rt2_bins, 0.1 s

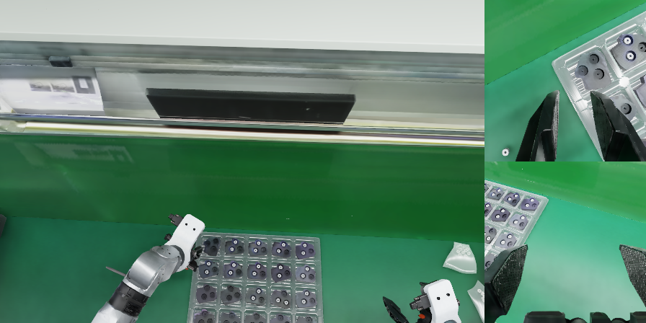R 229 -273 156, 72 35 -60, 38 -92 -8, 82. L 346 163 54, 50 -26 -83, -49 -87 -2, 26. Camera 28 36 1013, 50 3 -87, 4 -100 -1

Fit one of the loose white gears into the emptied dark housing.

0 128 128 128 128 128 128 0 125 137 128 132 134 108 175
